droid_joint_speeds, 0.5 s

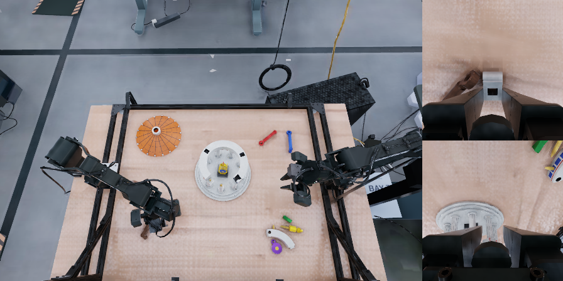R joints 14 46 35 -43 7 20, -36 -235 150, -3 60 -80, -99 9 11, 28. L joints -24 94 42 -28 12 51, -148 224 15, -25 -6 -97, 24 -97 0, 22. Camera -265 1 1040, 41 3 -91, 1 -100 -2

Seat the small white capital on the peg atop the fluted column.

[0.27, 0.20, 0.07, -0.06, 0.07, 0.43, 0.60, 0.01, -0.13, 0.13, -0.26, 0.00, 0.00, 1.00]
